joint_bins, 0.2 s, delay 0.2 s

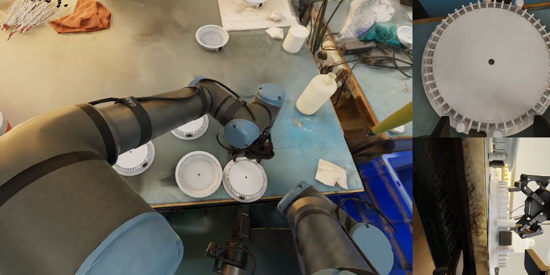R joints 42 -123 -135 -94 63 86, 130 -146 8, 94 -33 -10, 9 -3 99, 68. L joints -136 -125 -88 -70 80 143, 297 -180 23, -29 5 -96, 14 99 1, 87. Camera 82 22 731, 41 -8 -91, -8 -100 5

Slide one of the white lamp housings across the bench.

128 128 128 128 128 128 199 130 126 132 126 128 130 254
